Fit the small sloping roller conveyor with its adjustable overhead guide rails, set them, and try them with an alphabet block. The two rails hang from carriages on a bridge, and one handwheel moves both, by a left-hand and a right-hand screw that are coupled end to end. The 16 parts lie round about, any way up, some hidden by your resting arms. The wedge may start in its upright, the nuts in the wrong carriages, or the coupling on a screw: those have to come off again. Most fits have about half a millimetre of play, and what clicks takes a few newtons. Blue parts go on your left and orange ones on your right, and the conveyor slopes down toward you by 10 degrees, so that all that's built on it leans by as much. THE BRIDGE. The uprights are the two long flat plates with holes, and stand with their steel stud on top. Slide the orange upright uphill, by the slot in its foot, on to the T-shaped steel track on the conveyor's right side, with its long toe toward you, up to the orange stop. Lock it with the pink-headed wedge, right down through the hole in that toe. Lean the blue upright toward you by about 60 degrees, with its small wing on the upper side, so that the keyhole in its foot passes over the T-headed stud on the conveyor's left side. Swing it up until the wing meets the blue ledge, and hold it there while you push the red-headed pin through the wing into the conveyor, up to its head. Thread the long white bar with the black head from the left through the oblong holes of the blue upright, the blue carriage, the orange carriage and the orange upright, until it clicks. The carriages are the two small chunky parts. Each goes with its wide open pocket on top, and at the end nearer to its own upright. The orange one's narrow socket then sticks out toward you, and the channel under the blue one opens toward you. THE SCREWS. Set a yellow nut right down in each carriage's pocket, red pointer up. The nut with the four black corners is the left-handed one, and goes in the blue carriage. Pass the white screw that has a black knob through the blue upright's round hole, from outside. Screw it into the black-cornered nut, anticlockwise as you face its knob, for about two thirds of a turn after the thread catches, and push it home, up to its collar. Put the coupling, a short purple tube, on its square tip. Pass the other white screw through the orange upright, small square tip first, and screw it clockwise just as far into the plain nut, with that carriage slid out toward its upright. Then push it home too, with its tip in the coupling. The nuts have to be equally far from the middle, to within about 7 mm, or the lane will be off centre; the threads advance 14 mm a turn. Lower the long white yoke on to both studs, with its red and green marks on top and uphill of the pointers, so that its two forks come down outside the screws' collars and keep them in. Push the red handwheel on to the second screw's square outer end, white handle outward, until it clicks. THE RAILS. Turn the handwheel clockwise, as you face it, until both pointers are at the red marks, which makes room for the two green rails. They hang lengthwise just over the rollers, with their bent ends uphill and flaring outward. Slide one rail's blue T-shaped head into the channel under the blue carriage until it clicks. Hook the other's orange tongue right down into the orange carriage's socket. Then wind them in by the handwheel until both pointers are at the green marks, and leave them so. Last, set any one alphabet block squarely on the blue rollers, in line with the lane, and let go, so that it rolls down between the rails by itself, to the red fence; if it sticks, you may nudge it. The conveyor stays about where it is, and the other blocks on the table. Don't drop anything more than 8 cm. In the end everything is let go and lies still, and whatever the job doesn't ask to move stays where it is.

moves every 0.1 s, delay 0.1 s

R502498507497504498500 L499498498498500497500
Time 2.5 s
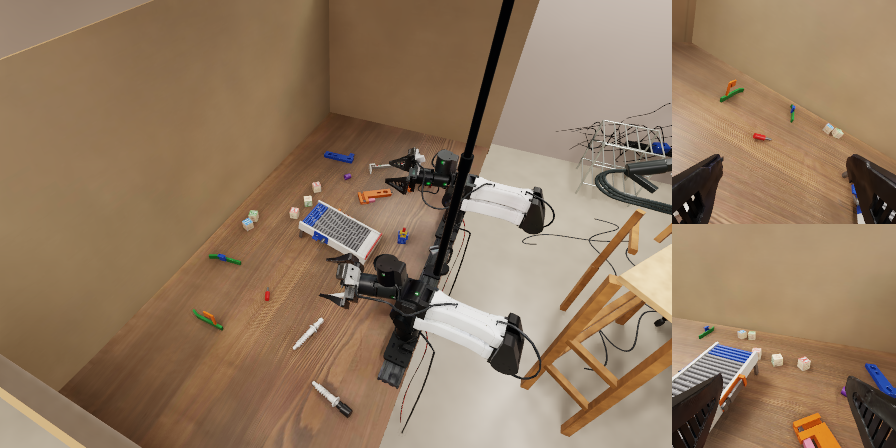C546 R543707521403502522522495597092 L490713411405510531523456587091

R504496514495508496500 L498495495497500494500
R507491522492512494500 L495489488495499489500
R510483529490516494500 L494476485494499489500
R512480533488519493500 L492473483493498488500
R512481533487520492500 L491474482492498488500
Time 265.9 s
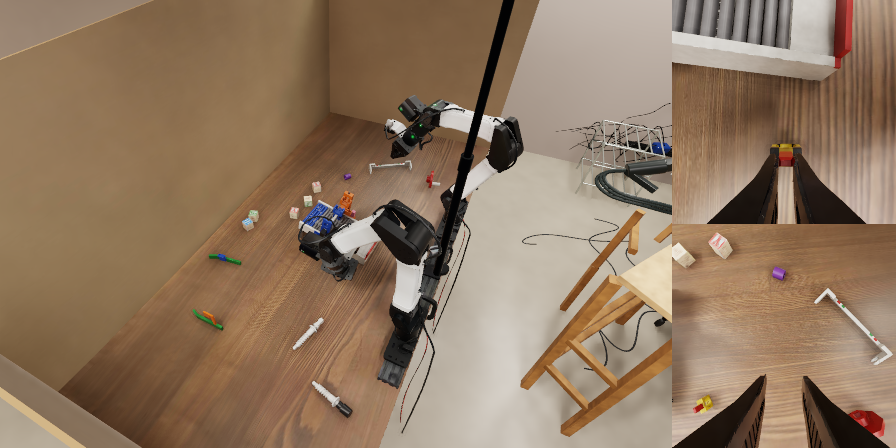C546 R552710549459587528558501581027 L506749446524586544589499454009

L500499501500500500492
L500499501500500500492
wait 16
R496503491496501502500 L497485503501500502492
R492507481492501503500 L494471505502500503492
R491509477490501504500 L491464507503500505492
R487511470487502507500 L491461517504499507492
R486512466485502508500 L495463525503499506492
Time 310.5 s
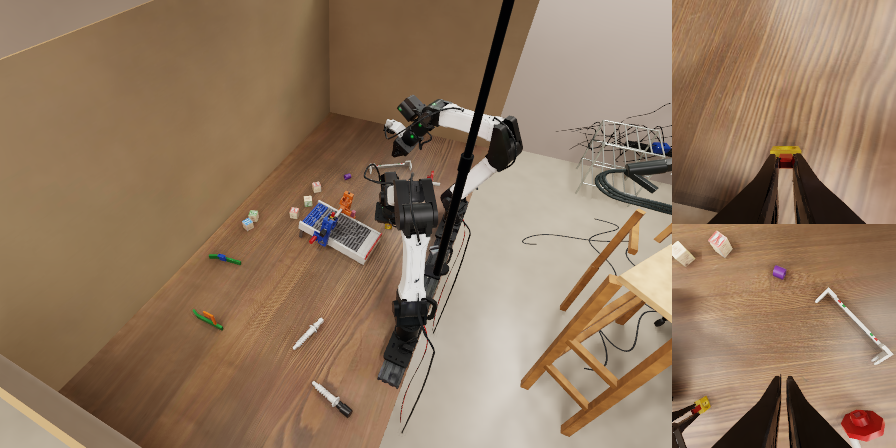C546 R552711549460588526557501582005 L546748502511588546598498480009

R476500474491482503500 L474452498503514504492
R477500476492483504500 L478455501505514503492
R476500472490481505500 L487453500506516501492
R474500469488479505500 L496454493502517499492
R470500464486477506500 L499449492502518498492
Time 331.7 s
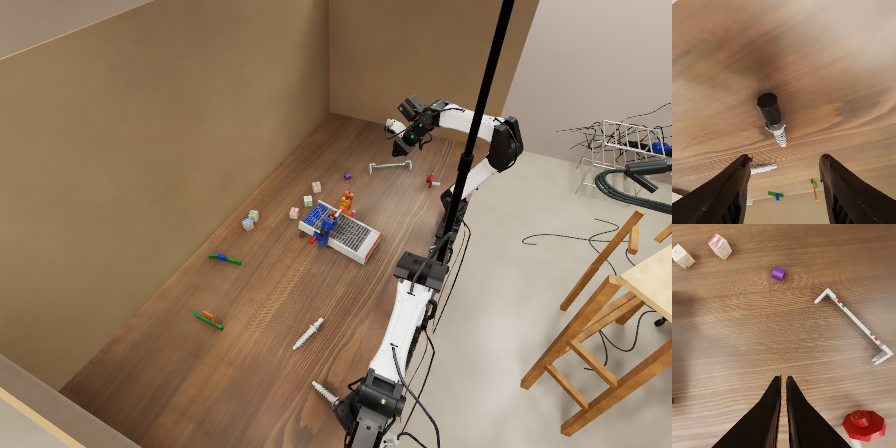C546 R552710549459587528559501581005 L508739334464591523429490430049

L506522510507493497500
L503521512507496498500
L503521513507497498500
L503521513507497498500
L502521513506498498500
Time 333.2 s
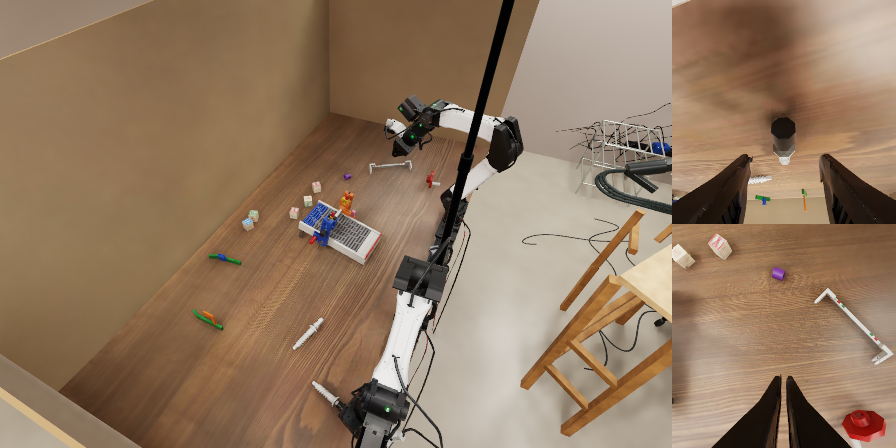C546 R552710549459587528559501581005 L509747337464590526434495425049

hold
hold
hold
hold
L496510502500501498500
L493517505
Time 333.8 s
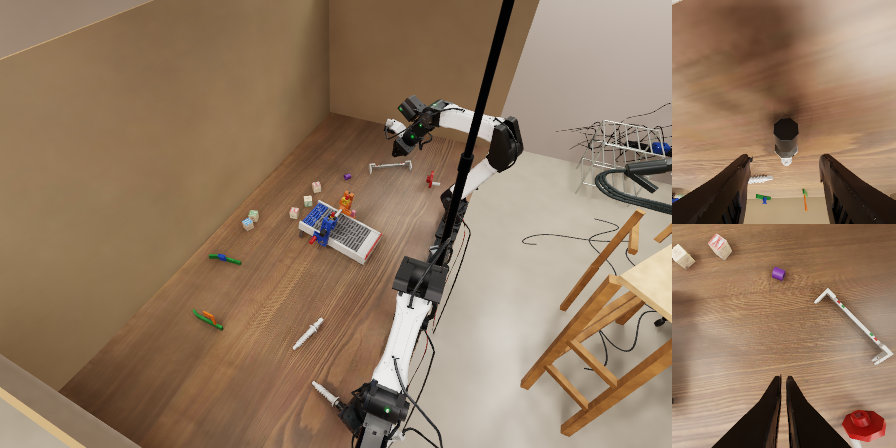C546 R552710549459587528559501581005 L509748337464590525434495425049

L494518507501501497500
L496516509502500496500
L497514506500500496500
L498512505500500496500
L499510505501500497500
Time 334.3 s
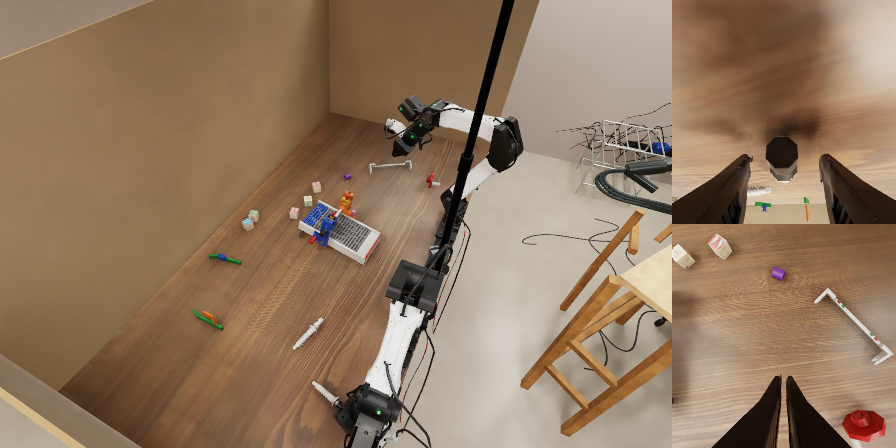C546 R552710549459587528559501581005 L506755340465590526433496426049

L499510503
L499510503
L499507503
L501501502500500499500
L502495499499498500500
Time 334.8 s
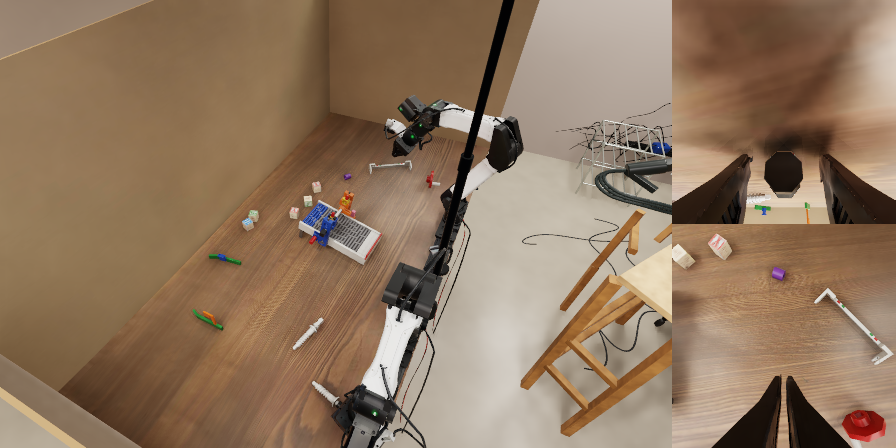C546 R552710549459587528559501581005 L506757341466590527433497425049

L502495499499498500483
L501495499499499500483
L501495499498499500492
L501495497
L501495498
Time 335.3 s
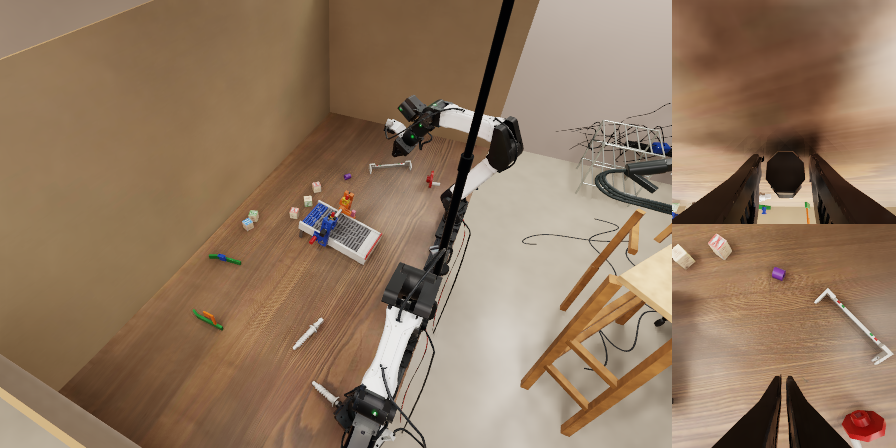C546 R552710549459587528559501581005 L506757341465590527434497425033

L501495499
L500495498498499500494
L500496497498500500494
L500497497
L500499497
L500499497
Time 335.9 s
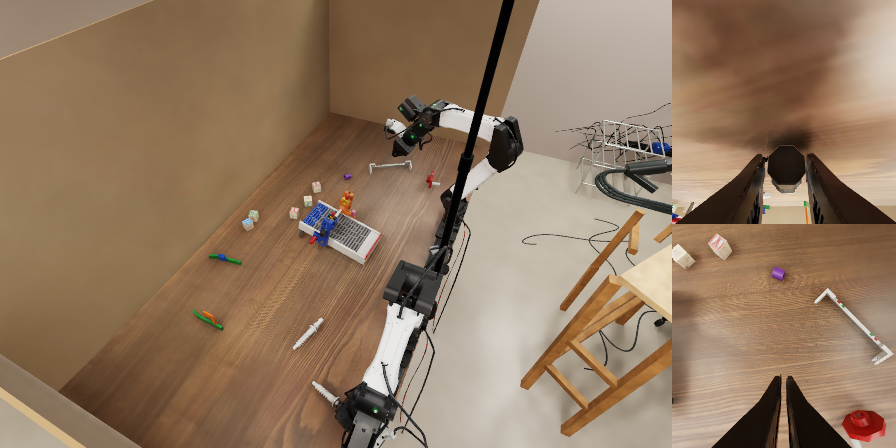C546 R552710549459587528559501581005 L506756341465590526434496425028

L500499497
L500499497499500499472
L500499497499500499472
L500499497499500500479
L499499497499500500479
L499499498499500500479
L499499498
L499499498
L499499498
L499499498
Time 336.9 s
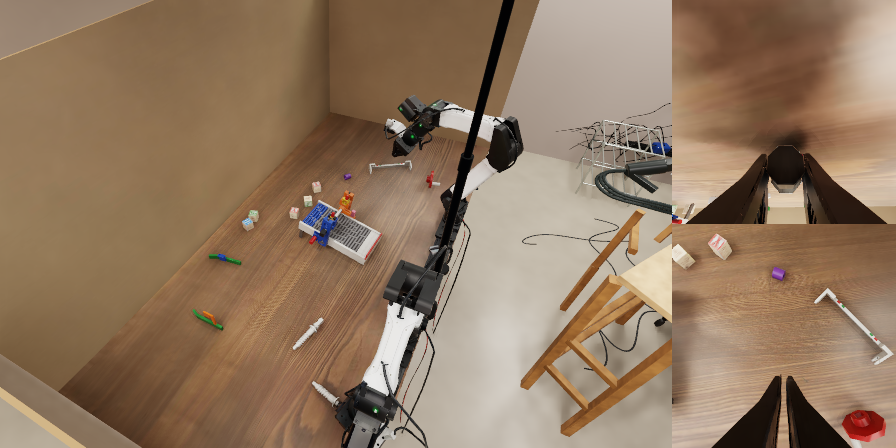C546 R552710549459587528559501581005 L506756340465590526434496425022

hold
hold
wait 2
R495500492501498502500 L497485499499501502490
R490500484502497505500 L493471498497503504490
R490502481502497505500 L491467497496503505490
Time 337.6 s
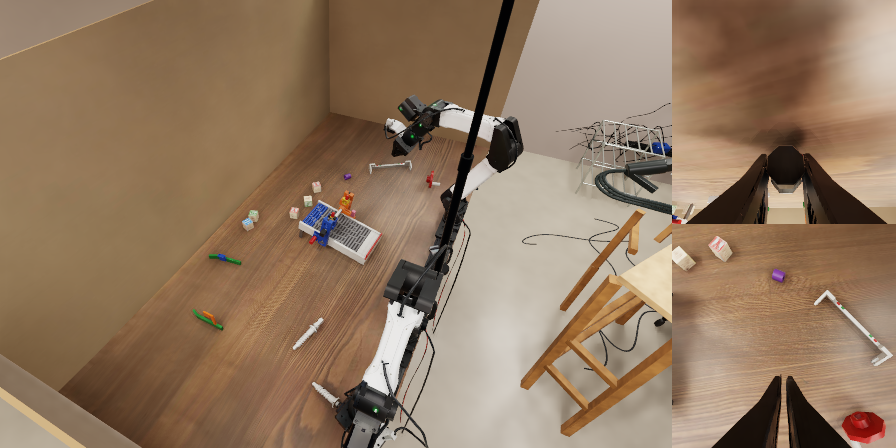C546 R550710548455585529557501582005 L505751339465591523434494425022

R489505471501496506500 L488476509497507510490
R487508465502494506500 L487488527500511513490
R486509462502494506500 L487494539503513514490
R486509462503494507500 L487496546505515515490
R486510463504494507500 L485495545504515516490
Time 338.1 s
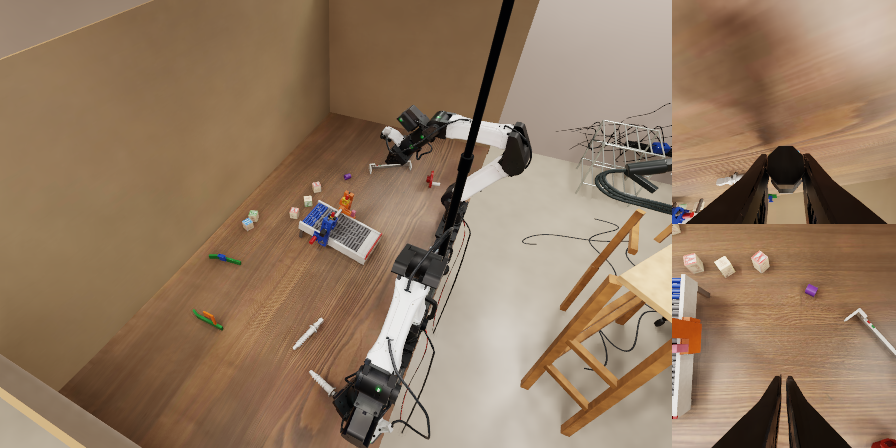C546 R542711533442577527544502590005 L502745346457587524428483433022

R487511463504494506500 L484494545503515516490
R487511463505494506500 L485493545503515516490
R487511464505494507500 L486493544503515516490
R488511465505494507500 L487493544503514516490
R495509479503498504500 L491496534504511512490
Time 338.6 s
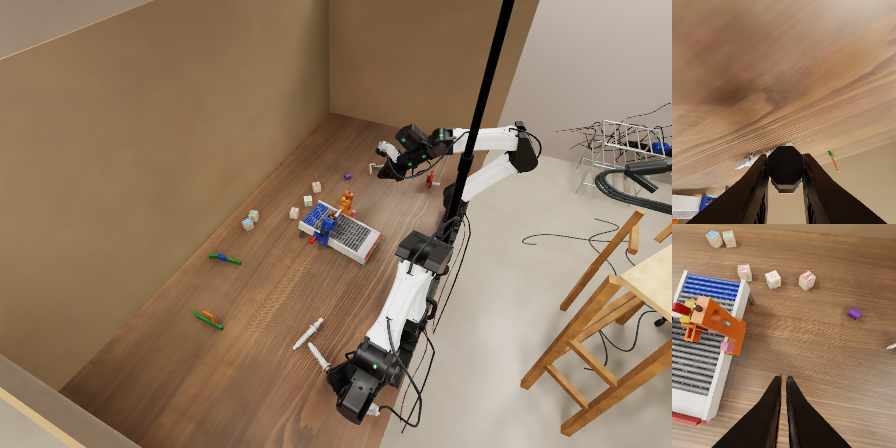C546 R534713516429568521529500596005 L497741359447579530422468446022

R495511479503497502500 L492496533504510511490
R491512474504495503500 L492497534504511512490
R487514465505492504500 L491496540504512513490
R492515474504495502500 L493497534504510511490
R494516474504495502500 L493496534505510511490
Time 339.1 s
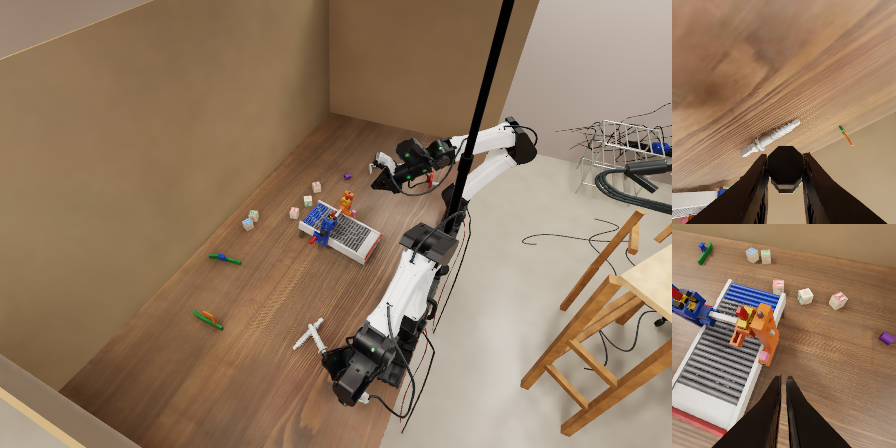C546 R528714504422560515518498598005 L494739368441573535421458456022

R492513471504494504500 L493496536505511511490
R490512464505492505500 L493495540505513512490
R495513475504495502500 L495496534505510510490
R496514476505494502500 L495497534505510510490
R494513471506492504500 L495497536505510510490
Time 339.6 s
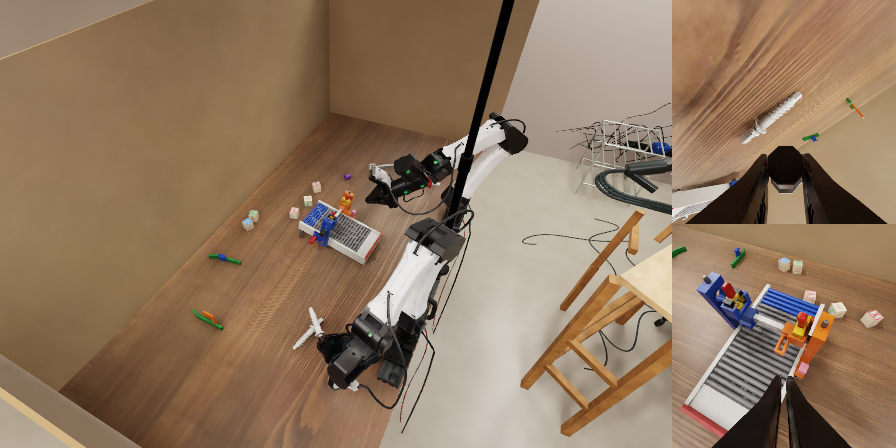C546 R522717490415553507506495600005 L490737377437566541422447467022

R492513463507489505500 L496496541507511510490
R497514475507493502500 L499497533508508506490
R497512476507493503500 L498497538508510507490
R495507471505492506500 L495496545506513510490
R497508477505493503500 L498497540507511508490
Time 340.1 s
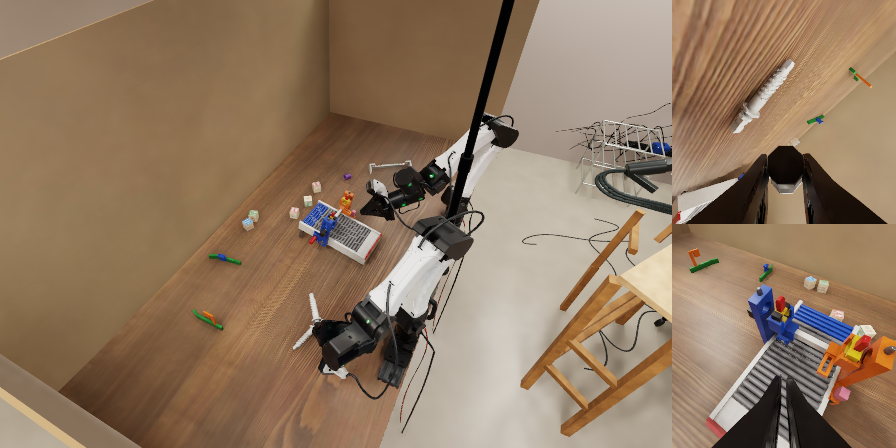C546 R517717477410543498494492600005 L486734387435559547426436478022

R503512490505497499500 L500497541508512507490
R504508498504499499500 L498498544507514509490
R504506499 L501499539507512506490
R505507499 L503498541507513505490
R505508499 L501497544506515508490
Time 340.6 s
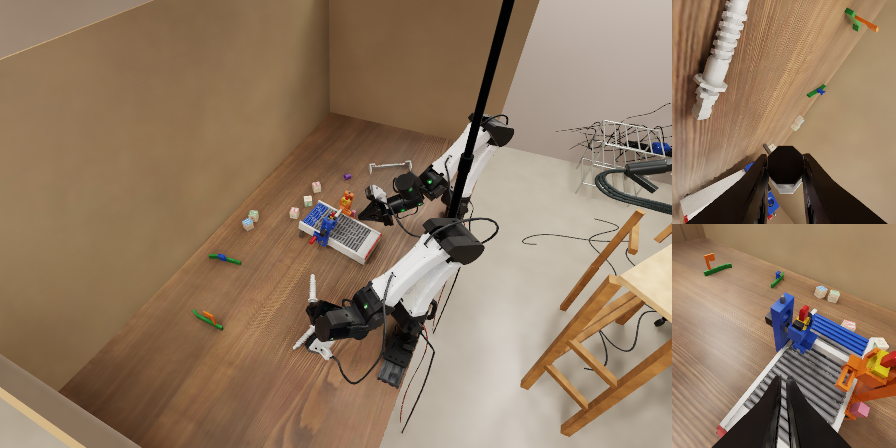C546 R517718475410543497492489599005 L482731399434549557434425489022

R505507499 L503499537506513506490
R503505500 L505505538505513503490
R502503500 L502507541503514505490
R501502500 L499506547502516507490
L500509546501515505490
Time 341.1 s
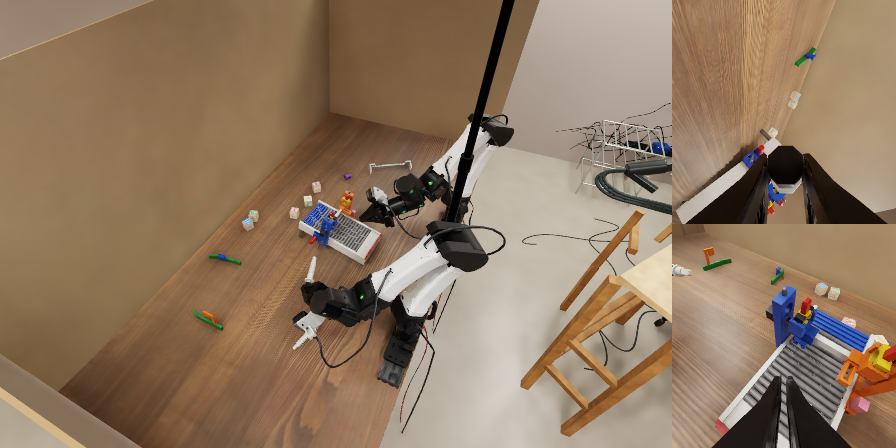C546 R518720475410544498491488599005 L476725417438535571454411503022

L504513532501510500490
L503510530500510502490
L499505532500511505490
L500505531500511504490
L497503531499511506490
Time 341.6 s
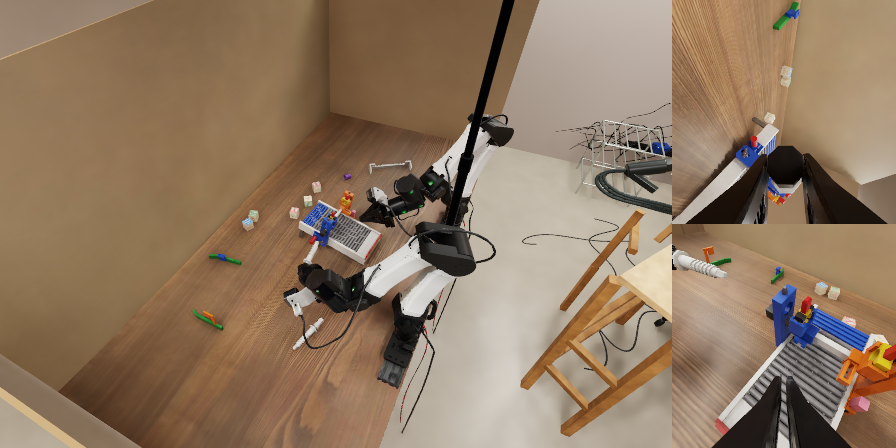C546 R518720475410544498491488599005 L475723429445528579465407509022

L494498530498511509490
L494498525498509508490
L496502520498508507490
L497505518498507505490
L500508516498507503490
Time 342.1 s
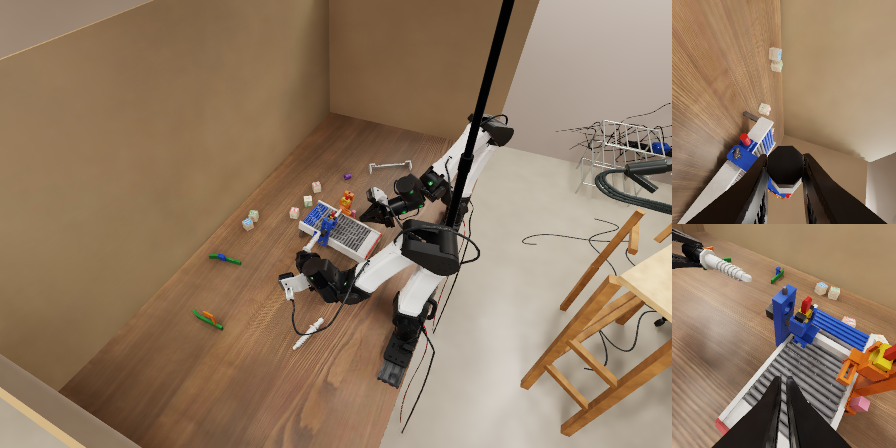C546 R518720475410544498491488599005 L472721438451523584477404513022

L501509513498506502490
L503509512498504501490
L503508513499503500490
L504507512
L505510511499502498490
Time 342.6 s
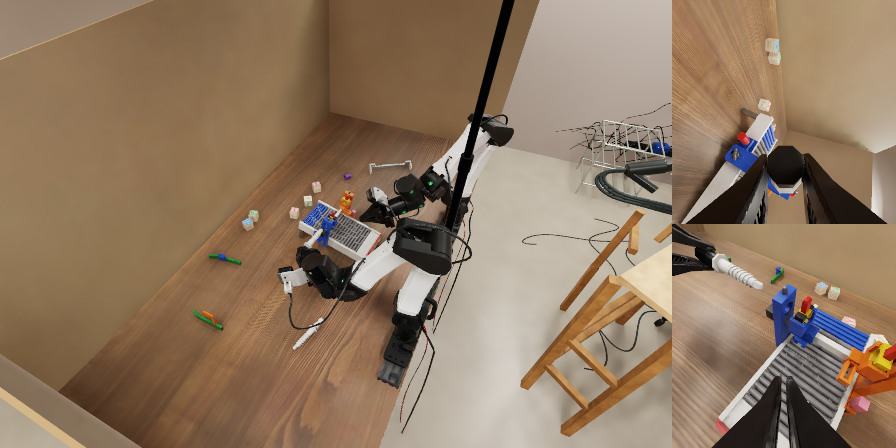C546 R518720475410544498491488599005 L473720442453522586481403514022

L506511510499501497490
L507512509499501496490
L508513509499501496490
L508513507499501496490
L507513504499501497490
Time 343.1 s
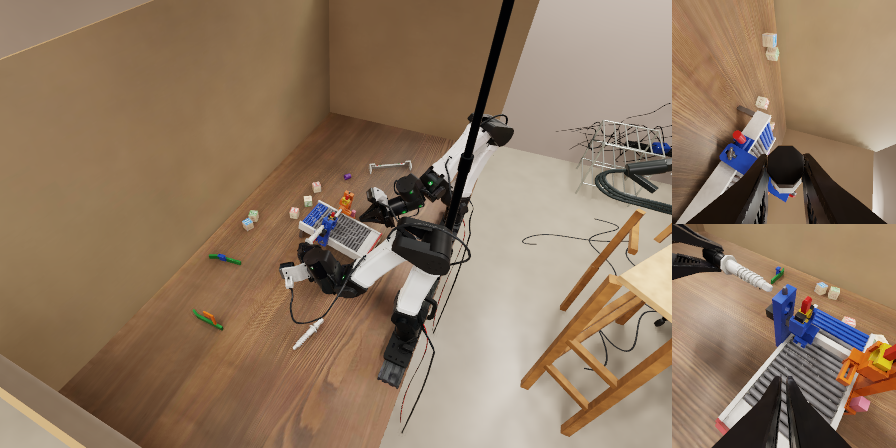C546 R518720475410544498491488599005 L474720445454522586480403514022

L507514502499501497490
L507514502499501496490
L508516502499502496490
L508516502498502496490
L507514501498502496490
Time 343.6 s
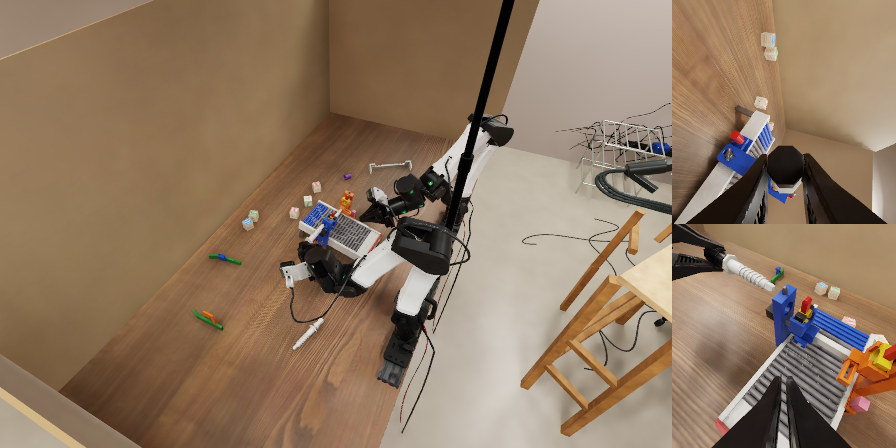C546 R518720475410544498491488599005 L474721446454522586480403514022

L505509501499501497490
L503506501
L502504501
hold
hold
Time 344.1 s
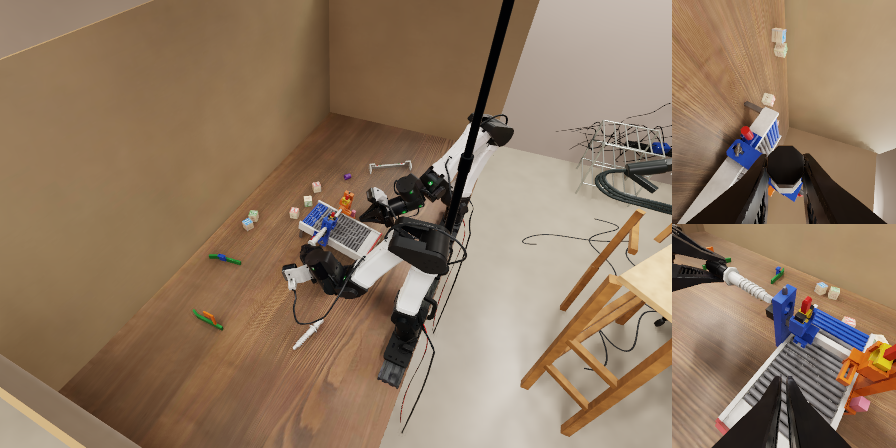C546 R518720475410544498491488599005 L476724446455524586477404515022

hold
L501500502
L502501505500499499490
L503501507500499498490
L502501507501498497490
L501500506501498497490
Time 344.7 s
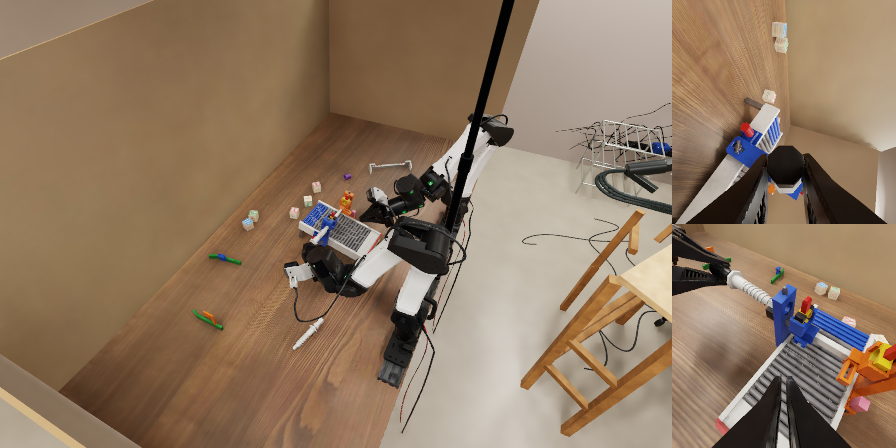C546 R518720475410544498491488599005 L477724448456524587477404516022

L501500506501498497490
L501500505501499497490
L503500505
L504499506
L503499506502500498490
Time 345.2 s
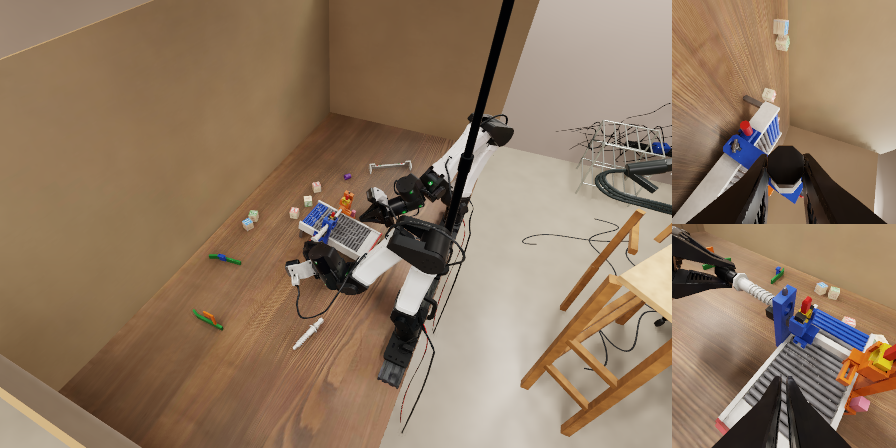C546 R518720475410544498491488599005 L478724451456525586475404515022

L502499503
hold
hold
hold
hold
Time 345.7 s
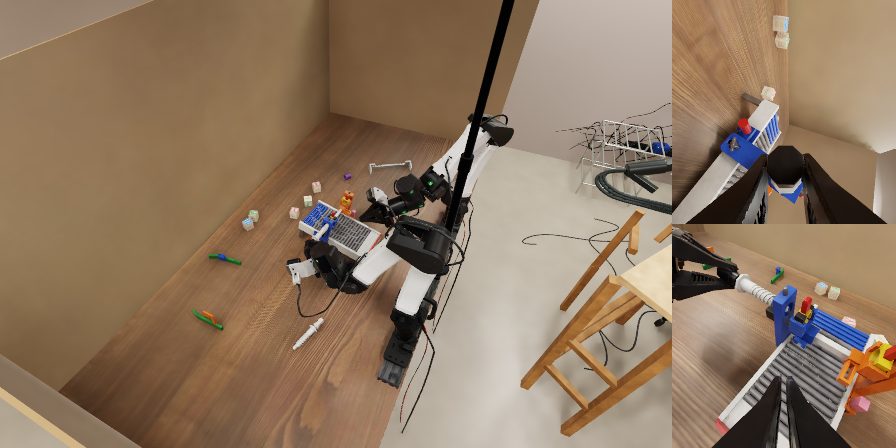C546 R518720475410544498491488599005 L478724451456525586475404514022

hold
hold
hold
hold
hold
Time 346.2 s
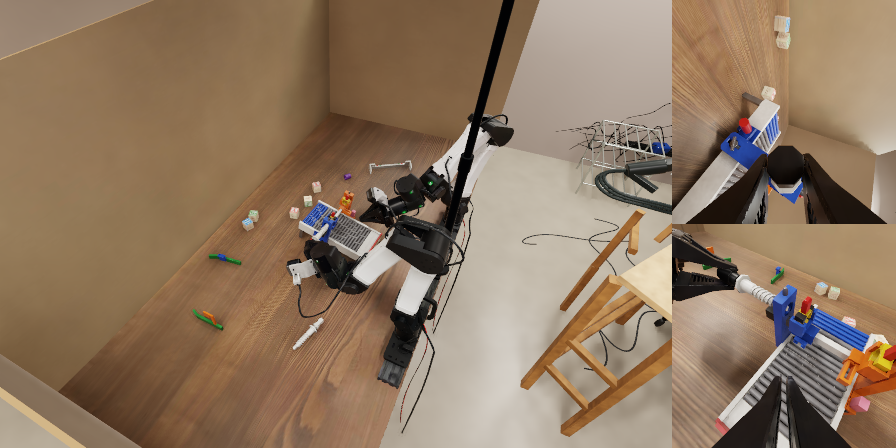C546 R518720475410544498491488599005 L478724451456525586473405514022

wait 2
L499501500
L498504499500500500490
L498507499
L499509499
L500510499499499500490
L501508499
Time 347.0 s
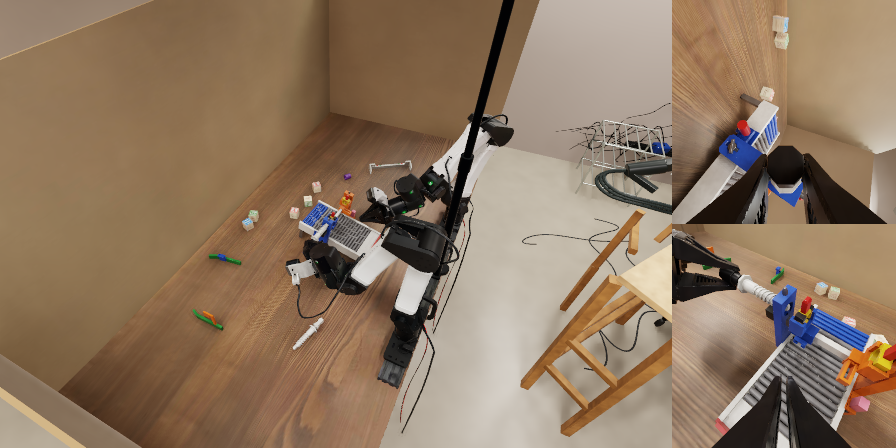C546 R518720475410544498491488599005 L478725452456523587475404512022

L501507499
L499505498
L498505497
L498505497
L498505497
L498505497
L498504498
L499504498
L499504498
L499504498
L500504498
L500503498
L500503499
L500503499
L500503499
L500503499
L500503499
L500503499
L500503499
L500500499
L499497499499500501490
L499493499
L499489499500500503490
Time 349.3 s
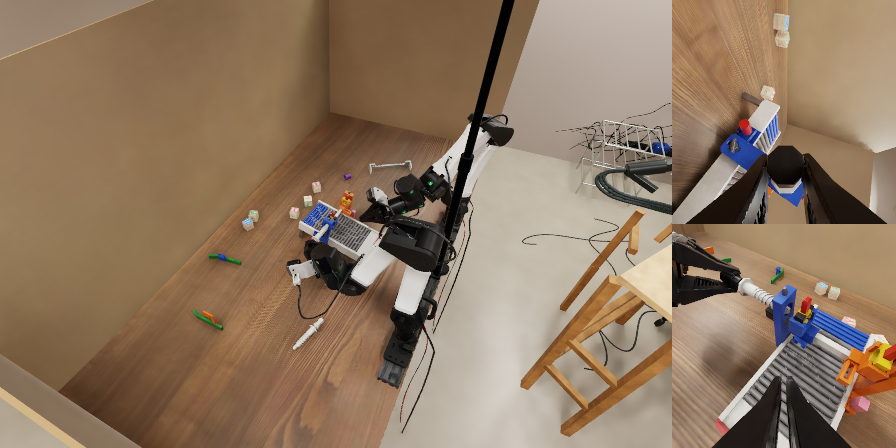C546 R518720475410544498491488599005 L478726452456524587474404513022

L498486499500500505490
L498487500501500505490
L498485500501500505490
L498483500500501504490
L497482500500501505490
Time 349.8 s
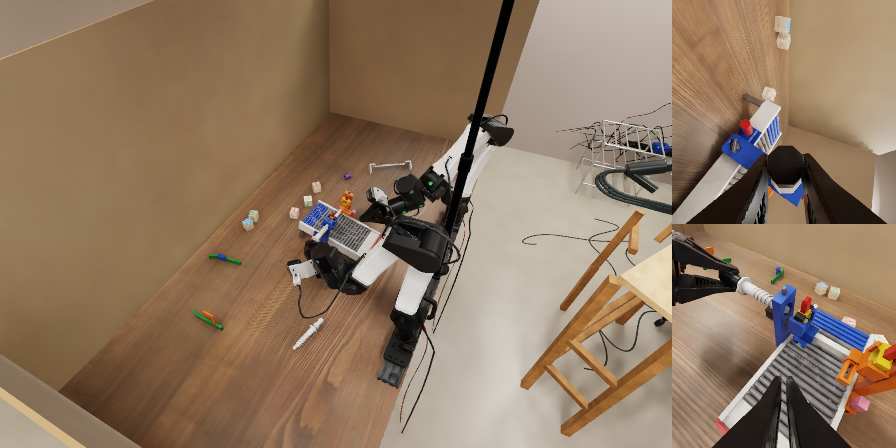C546 R518720475410544498491488599005 L478725451456525586473405514022

L498485501501501505490
L499488502502501503490
L500491502502501501490
L501494502
L502494502502502500490
L502495502
L502494502
L501494502
L501494502
L501494502
L501494501
L501494501
L501494501
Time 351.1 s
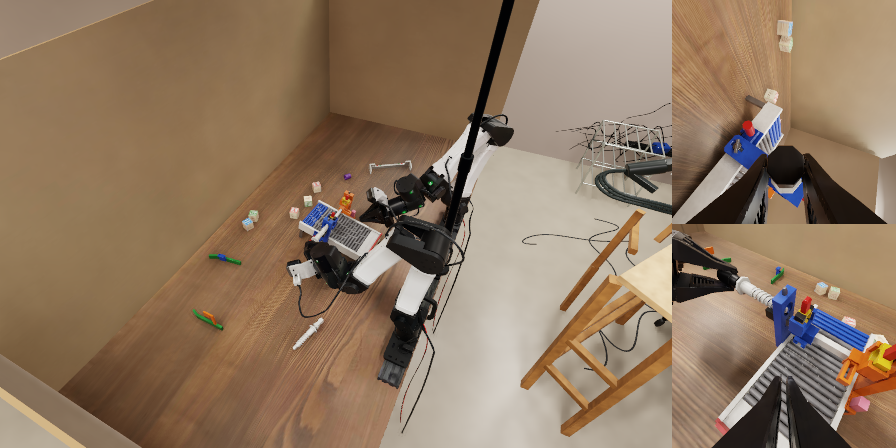C546 R518720475410544498491488599005 L478725451455527585473405515022

L500494502
L500494502
L497496502501500501490
L494497503
L492498503500499500490
L492493503501500501490
L492488501
L493488501
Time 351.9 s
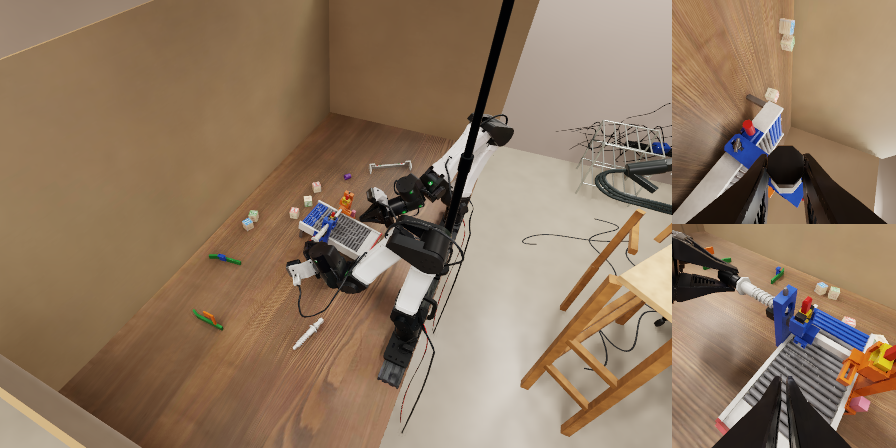C546 R518720475410544498491488599005 L478726451457528586471406516022

L493488501502499503490
L493487501502499504490
L493488501502499504490
L493488502502499504490
L493488502502499504490
L494488502502499504490
L495490501502499503490
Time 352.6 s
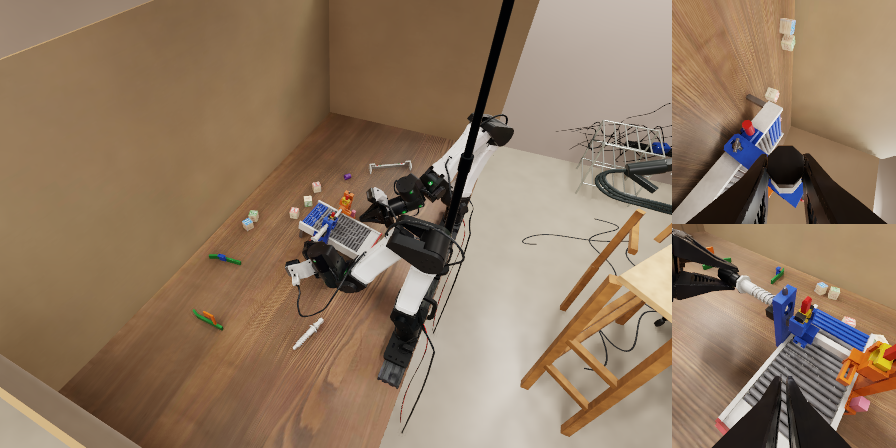C546 R518720475410544498491488599005 L477724451456527586472405515022

L496493501
L497495500
L498496500
L498497500
L498497500
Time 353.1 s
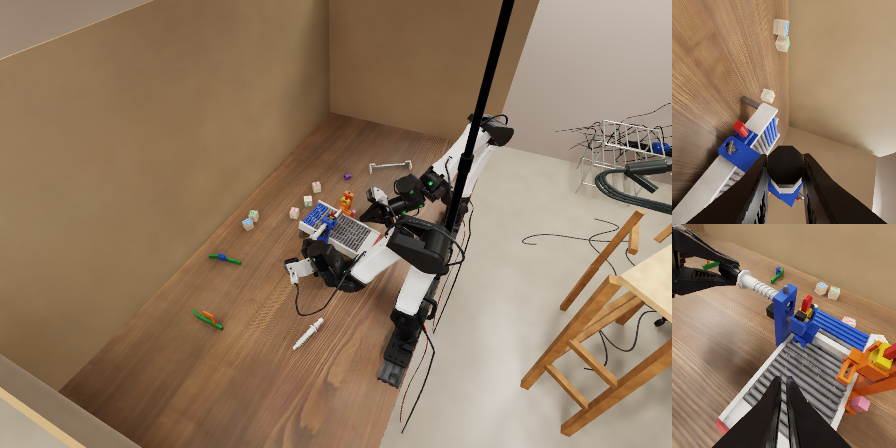C546 R518720475410544498491488599005 L477723451456526586473405515022

L499497500
L499498500
L502498499
L505500499
L508501498
L511502497
L514503497
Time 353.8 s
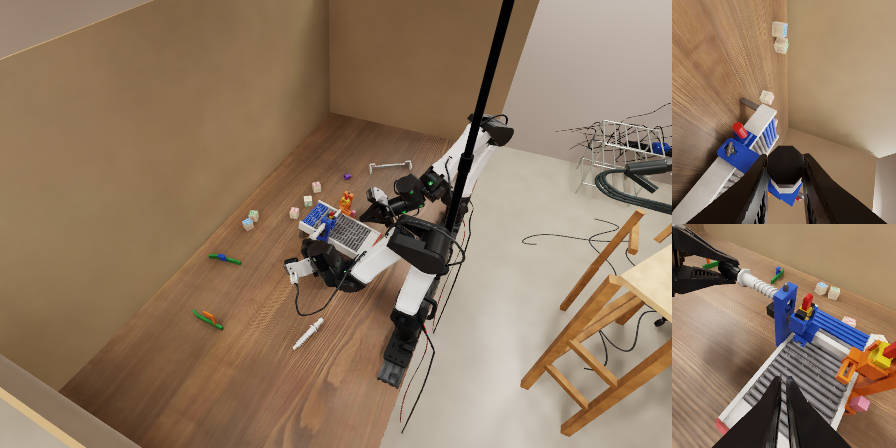C546 R518720475410544498491488599005 L477723451454526585474405515022

L514504498
L509503500
L505502501501503499490
L505502502501503498490
L505502502501503498490
L505502502501503499490
L505502502501503499490
L505502502501503498490
L505502502501503498490
L505502502501503498490
L505502502501503498490
L505502502
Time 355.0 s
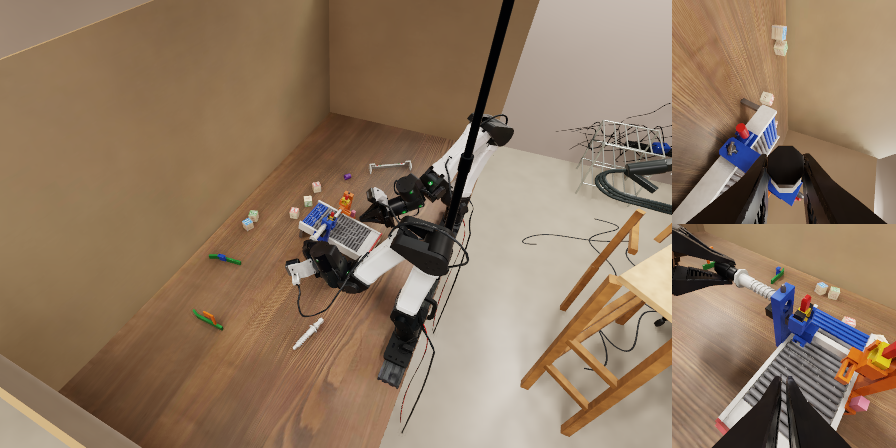C546 R518720475410544498491488599005 L477723450454525585475404515022

L504502502
L504502502
L503501502
L502501501
L502501501
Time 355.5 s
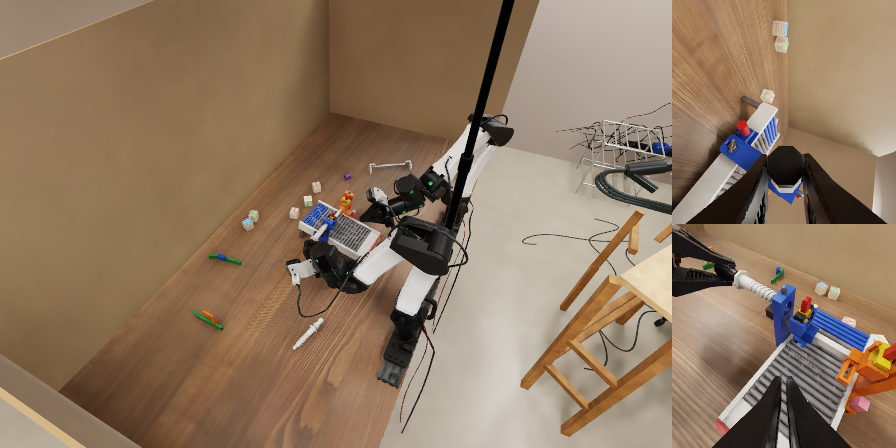C546 R518720475410544498491488599005 L478723450455525586474404514022

L502501501
L502502502500500500490
L503504504
L502504503
L502504502
L502504501
